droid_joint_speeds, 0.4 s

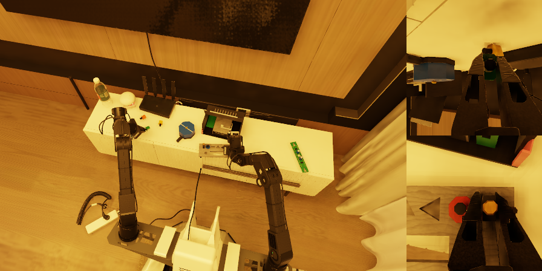R joints 36 124 -87 -16 -26 4, 497 -52 44, 68 14 -72, 21 -98 0, 10. L joints 30 117 -92 17 -49 -118, 474 452 56, 49 -42 -77, 72 69 8, 9. Camera -202 -51 1320, 49 12 -86, 24 -97 1

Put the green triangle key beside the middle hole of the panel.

[0.11, 0.12, -0.26, 0.24, -0.41, 0.37, 1.00, -0.19, -0.22, 0.23, -0.17, 0.11, 0.47, 1.00]
